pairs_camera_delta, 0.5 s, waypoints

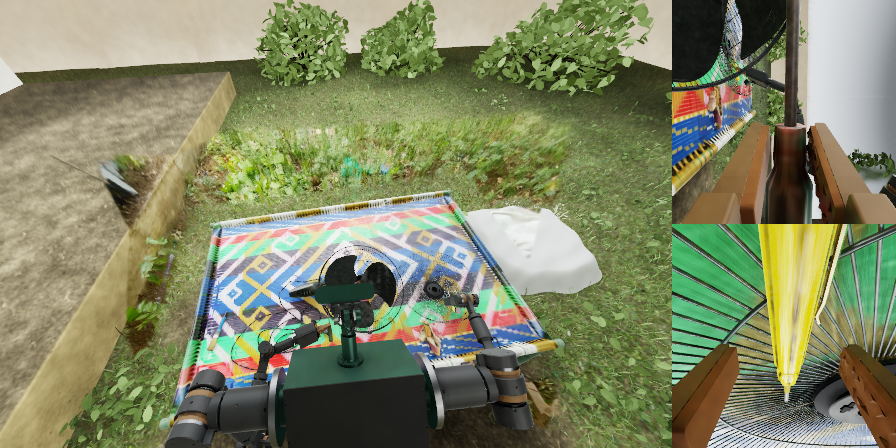R 674 456 1458, 6 36 93, -100 -4 8, 41. L -37 469 1165, 92 -31 25, -2 -68 -74, 15. Camera 1442, -3 -68 -73

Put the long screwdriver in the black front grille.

R: position x=-2 y=-10 z=-25 grip=+6 | L: grip=-15
